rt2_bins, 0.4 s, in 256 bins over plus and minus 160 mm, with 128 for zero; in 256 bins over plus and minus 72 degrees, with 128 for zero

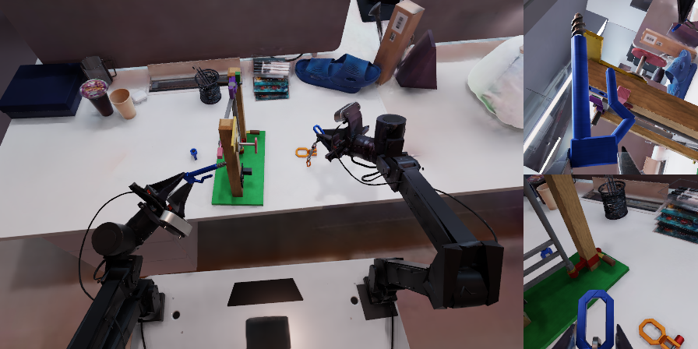R 361 -185 217, 69 65 -33, 62 -76 -19, 22. L 216 164 270, 64 -73 24, -15 -43 -89, 28. Camera -145 8 863, 52 -3 -85, -8 -100 -2

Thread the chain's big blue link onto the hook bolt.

0 87 200 143 149 104 150 255 128 128 128 128 128 128 255
